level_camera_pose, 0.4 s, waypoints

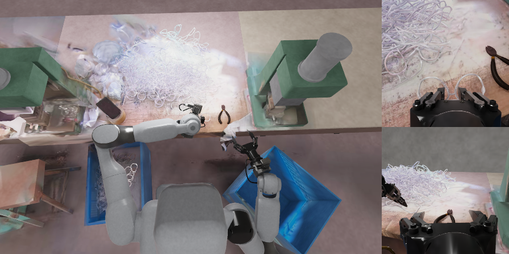R 260 1010 346, -32 25 91, 95 2 32, 88. L 48 1087 480, 18 83 52, 94 1 -33, 24. Camera 1154, 0 94 35, 100 0 0
R565753336468525591595502532088 L512772370518583552594501467024

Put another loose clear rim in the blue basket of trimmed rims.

L512769368519584552594500466000
